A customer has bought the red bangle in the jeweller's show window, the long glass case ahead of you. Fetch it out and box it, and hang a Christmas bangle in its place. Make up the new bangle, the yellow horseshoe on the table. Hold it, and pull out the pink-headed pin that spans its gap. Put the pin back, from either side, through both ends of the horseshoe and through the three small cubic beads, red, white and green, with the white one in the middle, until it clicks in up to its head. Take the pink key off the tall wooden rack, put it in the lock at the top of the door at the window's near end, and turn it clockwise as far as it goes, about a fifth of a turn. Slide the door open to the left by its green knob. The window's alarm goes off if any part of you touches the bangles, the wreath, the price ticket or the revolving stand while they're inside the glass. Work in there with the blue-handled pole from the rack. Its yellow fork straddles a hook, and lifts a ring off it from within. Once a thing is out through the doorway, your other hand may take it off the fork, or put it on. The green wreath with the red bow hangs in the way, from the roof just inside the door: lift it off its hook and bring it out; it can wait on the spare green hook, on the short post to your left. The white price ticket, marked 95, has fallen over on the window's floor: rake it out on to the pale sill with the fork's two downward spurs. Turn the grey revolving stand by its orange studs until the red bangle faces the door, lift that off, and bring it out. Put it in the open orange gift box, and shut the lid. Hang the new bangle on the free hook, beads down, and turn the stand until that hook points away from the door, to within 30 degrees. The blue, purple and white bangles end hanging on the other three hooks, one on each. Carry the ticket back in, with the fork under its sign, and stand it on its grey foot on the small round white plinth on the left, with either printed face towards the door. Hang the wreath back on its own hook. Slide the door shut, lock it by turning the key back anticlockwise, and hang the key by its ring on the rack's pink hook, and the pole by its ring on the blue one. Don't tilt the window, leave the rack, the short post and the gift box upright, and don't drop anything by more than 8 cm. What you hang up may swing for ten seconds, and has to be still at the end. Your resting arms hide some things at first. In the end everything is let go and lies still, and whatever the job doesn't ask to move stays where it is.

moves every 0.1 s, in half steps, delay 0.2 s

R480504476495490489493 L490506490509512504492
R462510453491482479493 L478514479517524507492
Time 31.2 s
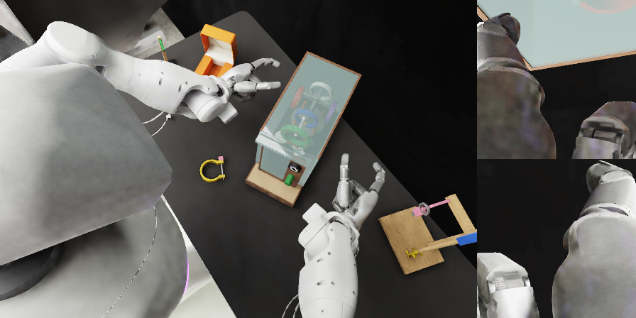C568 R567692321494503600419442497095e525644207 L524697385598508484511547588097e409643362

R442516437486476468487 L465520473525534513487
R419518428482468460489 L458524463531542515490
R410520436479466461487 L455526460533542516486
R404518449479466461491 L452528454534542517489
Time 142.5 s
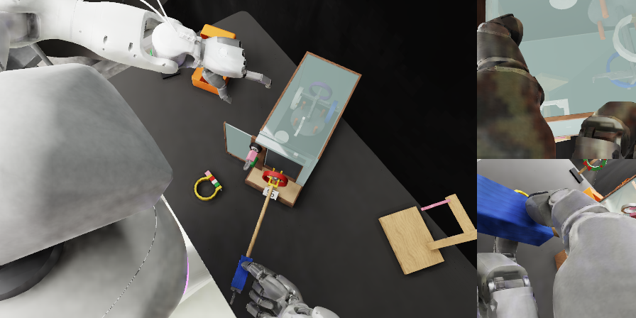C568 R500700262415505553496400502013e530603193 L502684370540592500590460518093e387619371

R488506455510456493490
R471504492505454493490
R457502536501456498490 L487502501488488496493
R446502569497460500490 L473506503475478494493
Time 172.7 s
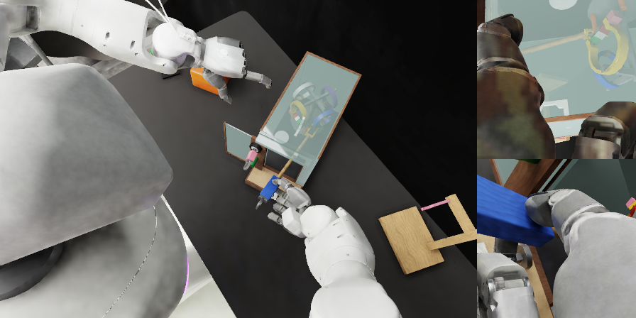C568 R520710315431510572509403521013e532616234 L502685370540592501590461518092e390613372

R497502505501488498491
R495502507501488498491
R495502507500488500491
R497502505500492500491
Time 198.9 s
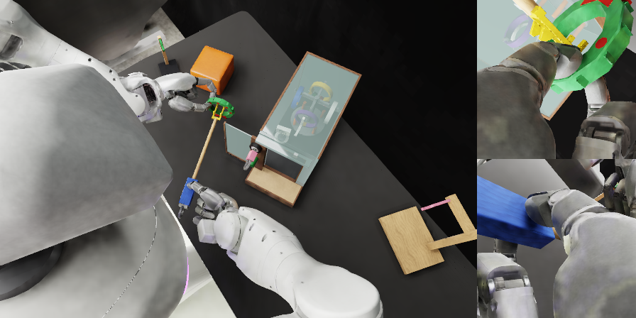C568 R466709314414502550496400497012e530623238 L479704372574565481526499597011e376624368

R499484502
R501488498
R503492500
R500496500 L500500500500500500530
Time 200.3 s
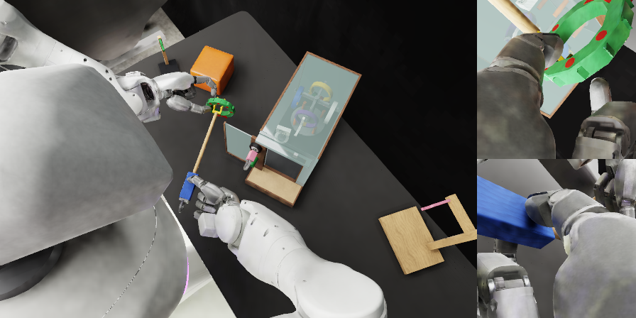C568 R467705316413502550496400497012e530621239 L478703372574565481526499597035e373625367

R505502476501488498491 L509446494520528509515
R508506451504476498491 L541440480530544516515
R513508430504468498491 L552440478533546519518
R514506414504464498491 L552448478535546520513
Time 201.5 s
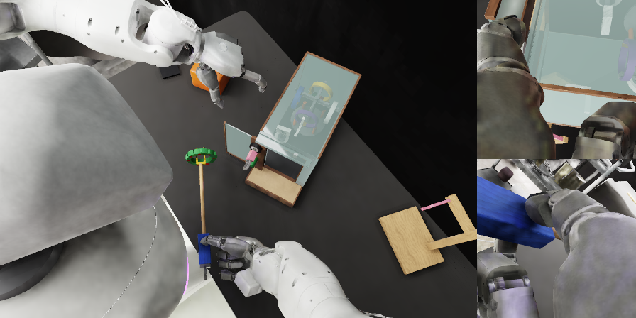C568 R477704275401500514501400504012e534611221 L499674360521597491595483527090e386613371

R553496429490526497491 L537486465524534512500
R563496439493536495491 L526490474516524509500
R564488479503542492491 L512496486508512506500
R562480517513544489491 L503498495
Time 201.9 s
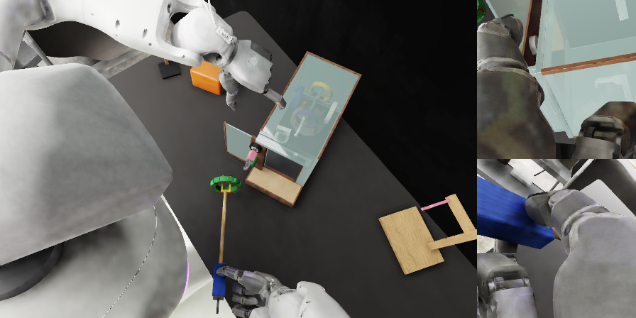C568 R488703259405502530502401514012e533605205 L508671353509599507600491496092e401608372

R544476546514534490491
R524474563509524494491
R511478564507516497491
R505482558504512498491e505504511
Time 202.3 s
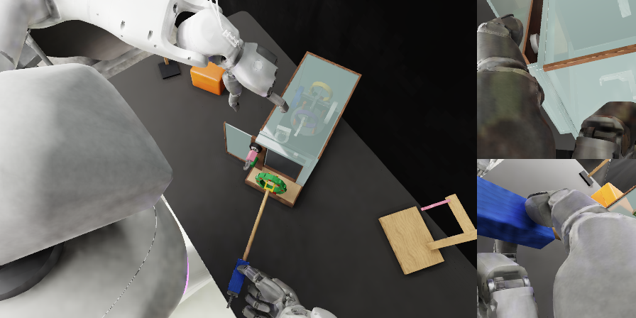C568 R498699264417505555499400507012e530603192 L509670351508599509600493493092e404607371

R501484560503512500491e505504513
R502484563503512500491
R505482548505508496491
R506480533506504495491
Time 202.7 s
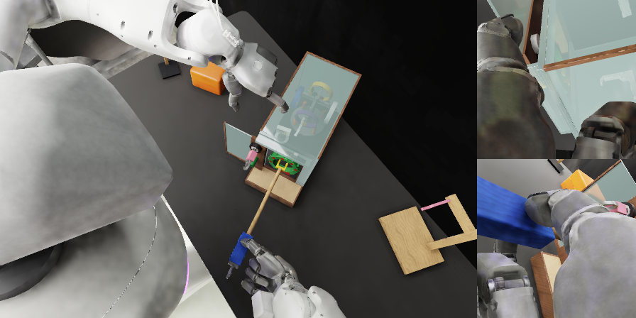C568 R500694278423504564498400504012e531603195 L509670351508599509599493493092e404607371

R505484521505502496491
R505488511
R502494504
hold
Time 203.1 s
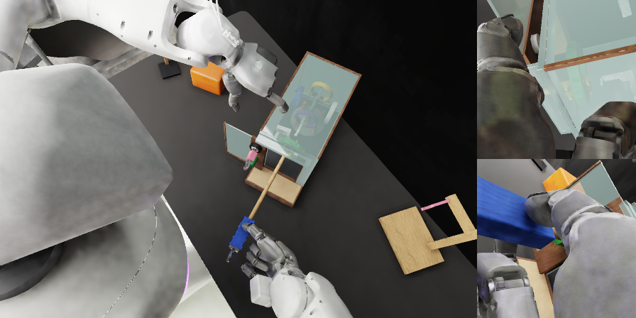C568 R501691284425504566496400500012e531602197 L509670351508599509599493493092e404607371

hold
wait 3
R506500509
R510500517
R511500523503500500491
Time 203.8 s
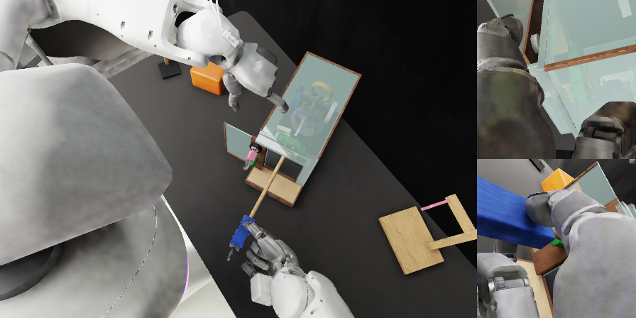C568 R501690285425503566495400500012e531602197 L509670351508599509599493493092e404607371

R515500528
R516502529
R513504526
R506510516
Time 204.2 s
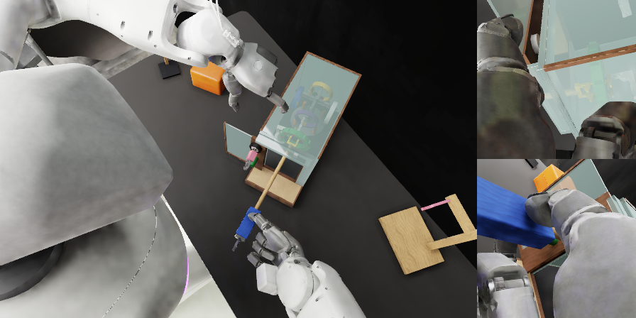C568 R505690290426503567495400499012e533603202 L509670351508599509599493493092e404607371

R499516504
R500522500
R500524500
R493524493
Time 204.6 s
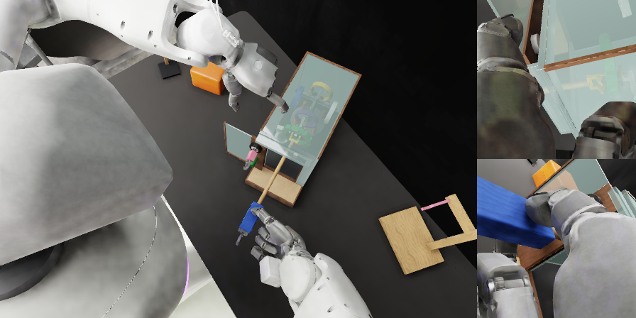C568 R506693293426503567495400499012e533604206 L509670351508599509599493493092e404607371

R487522484
R482512470
R479504461
R485502470
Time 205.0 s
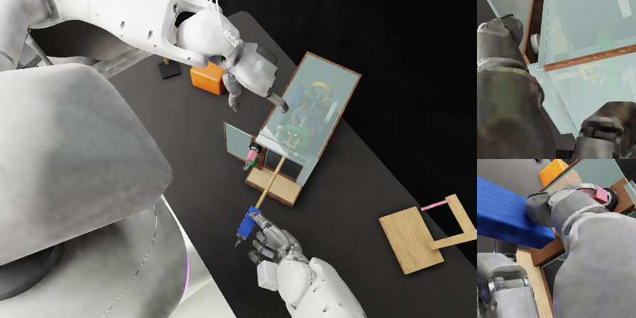C568 R504698290425503566495400499012e534607206 L509670351508599509599493493092e404607371

R490502480
R494500491
hold
hold
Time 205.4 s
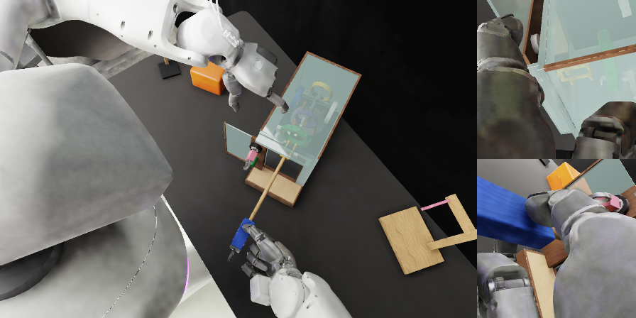C568 R501698285425503567495400499012e533607202 L509670351508599509599493493092e404607371

hold
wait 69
R499498474497496500491 L492498477484494501496
R498494452496492502491 L485494452469488505500
R497490432492490504491 L477494432455484508489
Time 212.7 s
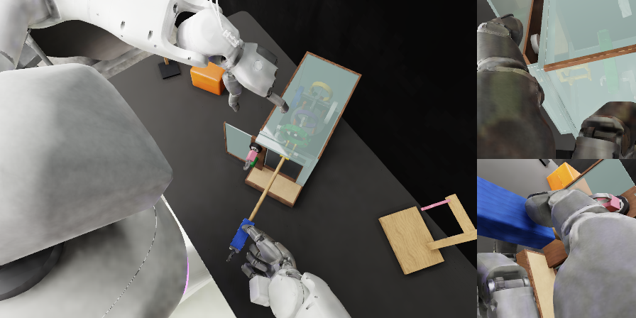C568 R501698283425503566495400499012e532606201 L508670350507599507600493494092e403607371

R495488418490486503491 L474494415444480507490
R498488423492490504491 L475500411442478505488
R503490431491496509491 L478502411443478504492
R515494459493516517491 L483500431446474503488
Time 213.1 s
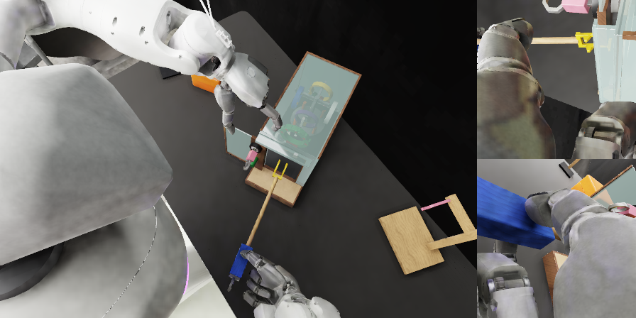C568 R500696268419505559498400505012e529603191 L504668334504596471600498509078e399612372

R526496484493532524491 L488496452449470503491
R529496494491538526491 L489496463447468502488
R530494499491542526491e476514458 L493496468446468503492
R531492508493542527491e476516461 L495500469446470503489
